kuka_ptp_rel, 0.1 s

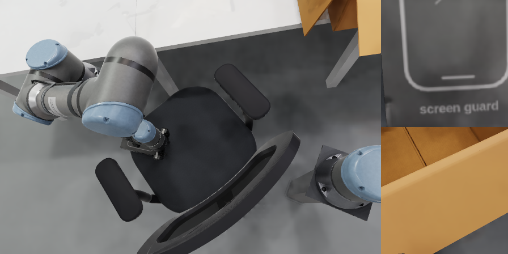R joints -72 -55 -112 -78 82 16, 376 -537 413, 45 -2 -89, -1 -100 2, 88. L joints -171 -156 -142 25 90 178, -90 160 -271, -1 3 -100, 99 17 0, 52. Camera -162 -254 833, 17 30 -94, 40 -89 -21

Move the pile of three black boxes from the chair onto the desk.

L: PTP_REL {A1 0.23, A2 -0.92, A3 -0.67, A4 1.62, A5 -0.01, A6 -0.43}
L: GRIP(52.6)
